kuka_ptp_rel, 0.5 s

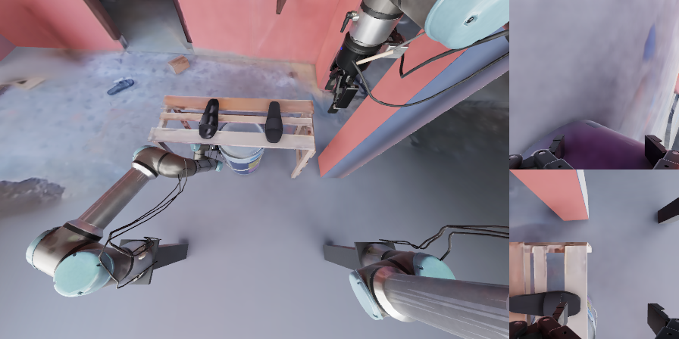R joints 107 -83 74 -82 -90 -69, 482 -217 810, 0 1 -100, -100 6 0, 88. L joints 70 14 47 -196 -123 102, 771 202 58, 36 -72 -60, 51 -38 77, 87. Camera 104 4 1178, 38 1 -92, 1 -100 -1

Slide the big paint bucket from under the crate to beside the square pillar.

R: GRIP(87.4)
L: PTP_REL {A1 -0.15, A2 -0.10, A3 0.29, A4 -0.15, A5 0.12, A6 -0.03}
L: GRIP(87.6)
